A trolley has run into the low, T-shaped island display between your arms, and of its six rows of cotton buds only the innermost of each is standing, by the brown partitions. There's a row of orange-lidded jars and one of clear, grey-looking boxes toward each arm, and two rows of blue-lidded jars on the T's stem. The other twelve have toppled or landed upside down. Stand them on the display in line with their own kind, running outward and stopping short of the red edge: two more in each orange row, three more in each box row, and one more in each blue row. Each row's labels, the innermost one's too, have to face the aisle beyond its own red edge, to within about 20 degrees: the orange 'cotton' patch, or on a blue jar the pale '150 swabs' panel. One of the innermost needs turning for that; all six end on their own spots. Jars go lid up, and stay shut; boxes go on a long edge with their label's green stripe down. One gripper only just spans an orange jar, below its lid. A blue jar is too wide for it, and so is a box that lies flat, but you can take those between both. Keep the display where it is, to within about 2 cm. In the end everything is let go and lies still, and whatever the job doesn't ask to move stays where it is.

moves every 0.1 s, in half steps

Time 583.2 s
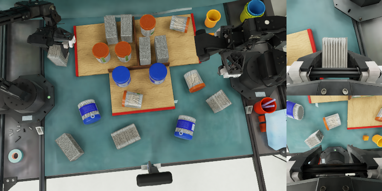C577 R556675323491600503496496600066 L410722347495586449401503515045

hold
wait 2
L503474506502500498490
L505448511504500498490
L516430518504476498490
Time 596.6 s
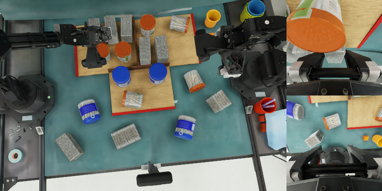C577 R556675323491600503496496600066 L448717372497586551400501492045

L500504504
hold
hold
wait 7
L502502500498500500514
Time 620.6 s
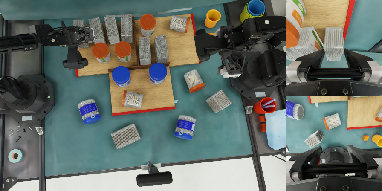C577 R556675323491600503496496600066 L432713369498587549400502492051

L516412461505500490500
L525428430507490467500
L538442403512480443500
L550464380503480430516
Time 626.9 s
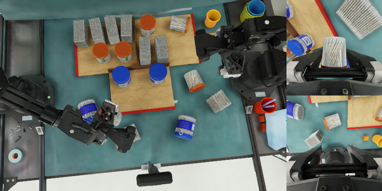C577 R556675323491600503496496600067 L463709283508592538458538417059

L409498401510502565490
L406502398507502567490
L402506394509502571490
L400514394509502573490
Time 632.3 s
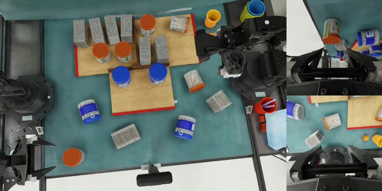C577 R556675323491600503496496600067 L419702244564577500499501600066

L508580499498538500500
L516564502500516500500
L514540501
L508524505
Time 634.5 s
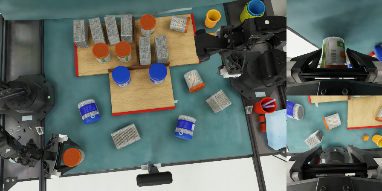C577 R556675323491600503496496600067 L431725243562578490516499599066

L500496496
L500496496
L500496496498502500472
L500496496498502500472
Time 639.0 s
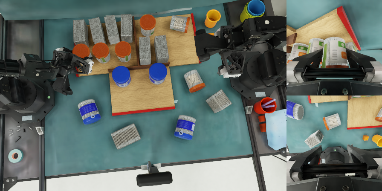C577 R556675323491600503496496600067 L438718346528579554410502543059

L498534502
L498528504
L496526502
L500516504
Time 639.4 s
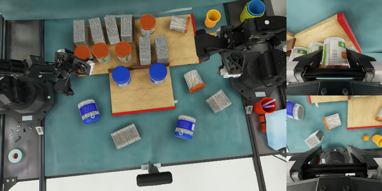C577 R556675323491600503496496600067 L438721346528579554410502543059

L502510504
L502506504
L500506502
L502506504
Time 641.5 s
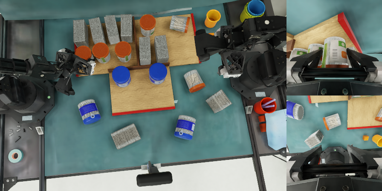C577 R556675323491600503496496600067 L439722346527580554410501543066

L485468464500500498500
L490444457501502494500
L492434459501500494500
L491436447497490490500
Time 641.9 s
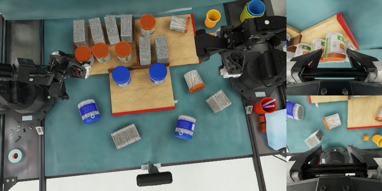C577 R556675323491600503496496600067 L436713340528579555409502542066

L497440431493482487500
L504448398492472483500
L504456374492466483500
L508464354492464481500
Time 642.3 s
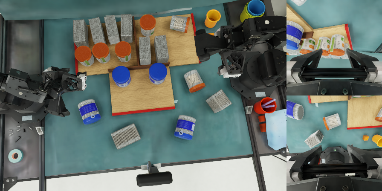C577 R556675323491600503496496600067 L435705322525578557404514524066

L509468352492460479500
L511476350494458479500
L513480349494458479500
L517488351492456477500
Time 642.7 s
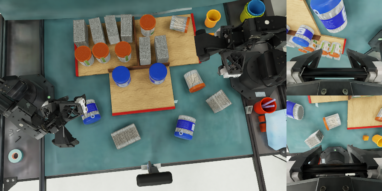C577 R556675323491600503496496600067 L436701297520577560404528496066

L519494349490454475500
L519512385492456475500
L518530419492458475500
L515534471494474483500
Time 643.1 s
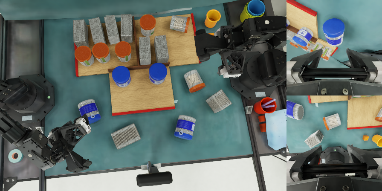C577 R556675323491600503496496600067 L438705280515576563414542471066

L512532503495490491500
L509516511
L507506511
L504498504
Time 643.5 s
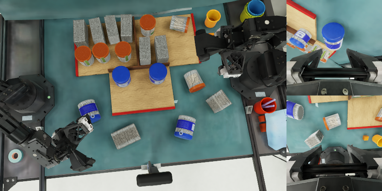C577 R556675323491600503496496600067 L439708281515577562415543468066

L504496500
L504496502
L504496502
L504496500
L502498498
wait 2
L502516518
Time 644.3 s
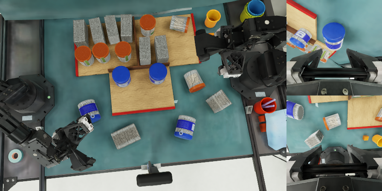C577 R556675323491600503496496600067 L440709282516577562416543468066

L502536536
L503548547
L506552545
L507546533
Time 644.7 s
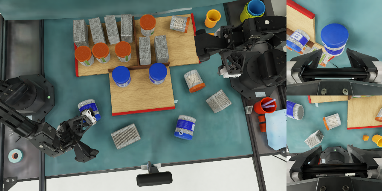C577 R556675323491600503496496600067 L441716289516577561416544467066

L506538525
L503524512
L504512504
L500506500
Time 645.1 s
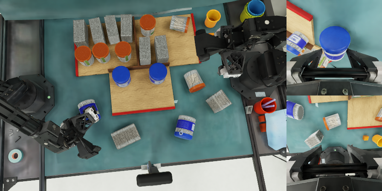C577 R556675323491600503496496600067 L442719291516577561416544467066

L498504500
L500504498502500500472
L500504500502500500472
L500504498502500500477
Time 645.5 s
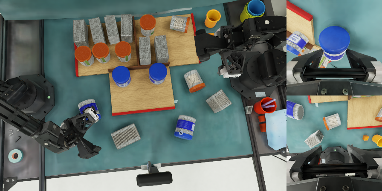C577 R556675323491600503496496600067 L442719291516577562416544467062

L500502498500500500477
L498502500500500500477
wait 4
L502474496498500498490
L507448493495500493490
L510438497491500469490
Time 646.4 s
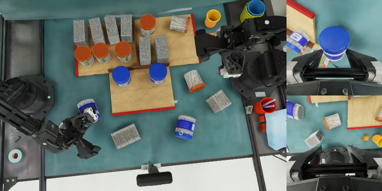C577 R556675323491600503496496600067 L442715291518577561418546466062

L512440505487500444490
L517452512485500430490
L527460513481500428490
L537468514477494427490
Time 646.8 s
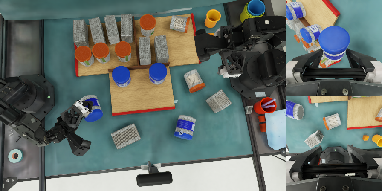C577 R556675323491600503496496600067 L445707293546569555445571457062

L543474516473492429490
L549478515466490432490
L551482517462488436490
L552488521459486444490
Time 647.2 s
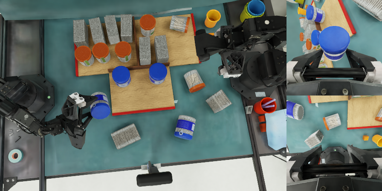C577 R556675323491600503496496600067 L453704296568557546482574436062

L552496521459484452490
L554498519454484457490
L555502517452484461490
L557500514451484465490
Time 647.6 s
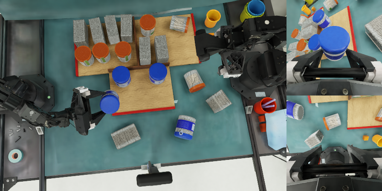C577 R556675323491600503496496600067 L462705299578549538510550414062

L557498514451486469490
L551504511452488475490
L551508511452488479490
L545516508457488486490
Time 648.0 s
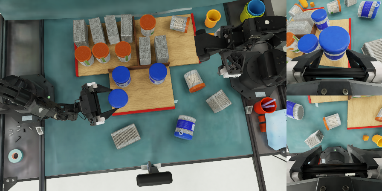C577 R556675323491600503496496600067 L470709301582549530525517405062

L538524506461490490490
L520536504476494496490
L508544505490500501490
L502540502
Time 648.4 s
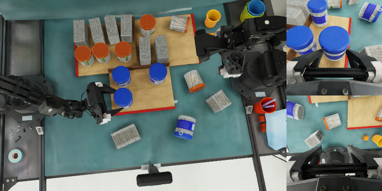C577 R556675323491600503496496600067 L473717301581553525529501404062

L502530504
L499516506
L499504506
L497500506
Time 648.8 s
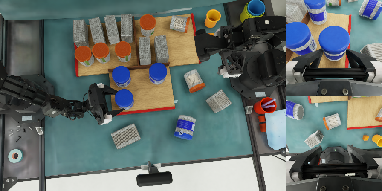C577 R556675323491600503496496600067 L473719301582552524528501404062

L495500506
L495500506
L495500506
L495500506
L498500504
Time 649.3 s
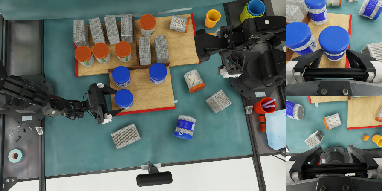C577 R556675323491600503496496600067 L473719302582552525528502404062

hold
hold
L498500504502498500514
L500498502502498500506
L502498500500500498505
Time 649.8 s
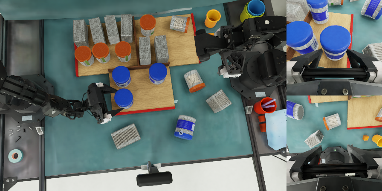C577 R556675323491600503496496600067 L473720302581552526529502404066

L502498496
hold
hold
R498502504498514504500 L479486490
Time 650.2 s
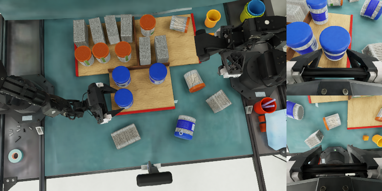C577 R556675323491600503497496600067 L472719303581552526529502404066

R497502510495530508500 L459470484498500498500
R496506522491554511500 L440448478498502500500
R495510532487572513500 L430438473496504504500
R494514542484582515500 L437442484493504507500
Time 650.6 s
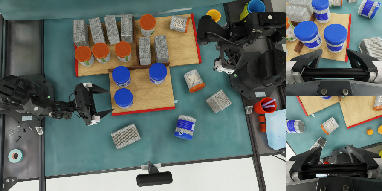C577 R555676328485599502531503595067 L462711300581553525528504404066

R491516547484586515500 L450448493491504511500
R491516551485588513500 L464454498491504511500
R491518551483588512500 L472456499491504511500
R491520553483588512500 L473460505491502513500
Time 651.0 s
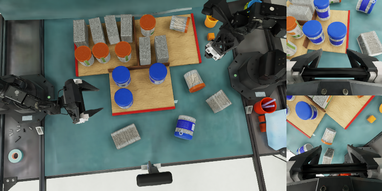C577 R555678338477597503576516563067 L454704301576561522523506403066

R491520553481586512500 L475458506491502513500
R491522555479586510500 L477454506491502513500
R490520557479586510500 L477450506488502515500
R488522559479586510500 L475442508488502517500
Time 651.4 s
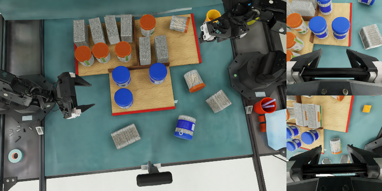C577 R555681348472596505596527511067 L448698304568570520520508402066

R488524559477586510500 L475430512488502517500
R488526559477586512500 L468418515488504521500
R490528561475586510500 L466408521487506525500
R490528563475586512500 L463404525485506527500
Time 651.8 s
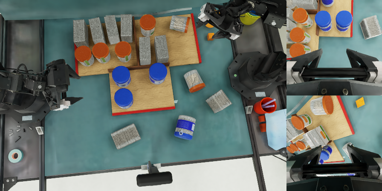C577 R554685358468595507584532456067 L440687308555582514514508401066

R488530563473584511500 L465404525487508529500
R488530563473584511500 L476420520487506525500
R488534563471584511500 L484438515490506521500
R486534563471582513500 L499460506495504512500
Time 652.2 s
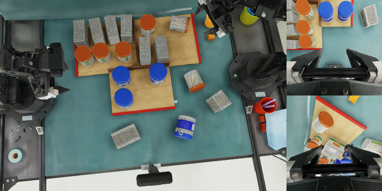C577 R552691368465593508545525414067 L433676312540591507509504401066

R486534565473582513500 L508476503
R484536565470582515500 L514482497
R480536562470580515500 L514484497
R477538552475568512500 L514486499499500494500
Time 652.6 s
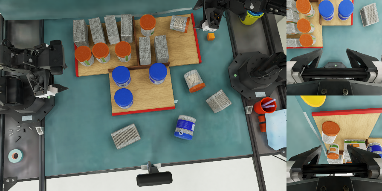C577 R550699376462592509495508400067 L433674312539592507509503400066

R476542542477558508500 L514490497
R475542528487532507500 L508494499
R476540518496514504500 L504496500
R485524511
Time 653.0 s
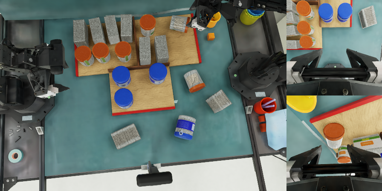C577 R546706381462592510475500403067 L434673312540591506509503400066

R492510503
R496502498
R496500496
R496498498
R496498496
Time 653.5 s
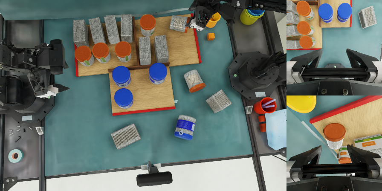C577 R545707381462592510475500403067 L435673312541591506509503400066

hold
hold
hold
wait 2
R494530501
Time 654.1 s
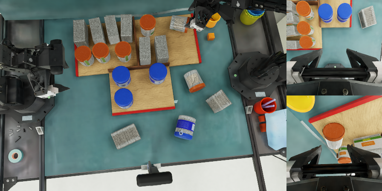C577 R544707381461592510475500403067 L435673312541591506509503400066

R488558503498500498500
R477572506
R471566511500498500500
R475552512
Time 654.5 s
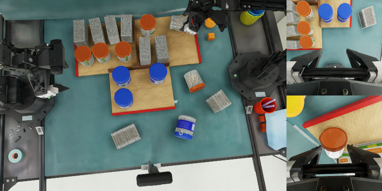C577 R541718382462592509475499403067 L435673312541591506509503400066

R481538512
R487520507
R493506505
R494498503
